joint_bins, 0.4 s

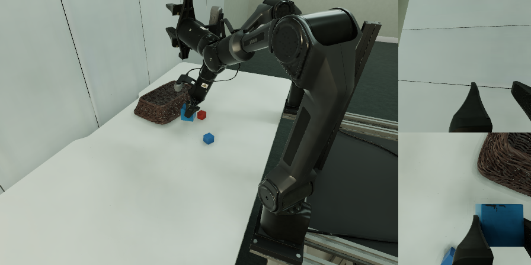R joints 34 115 -68 -29 28 49, 382 -85 81, 41 7 -91, 17 -99 0, 50. L joints -40 86 -55 -12 -38 102, 381 20 437, 82 -54 17, 14 -9 -99, 56. Camera 37 673 588, 30 -75 -59, -93 -37 0

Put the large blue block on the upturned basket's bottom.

110 129 81 151 171 101 22 128 128 128 128 128 128 144
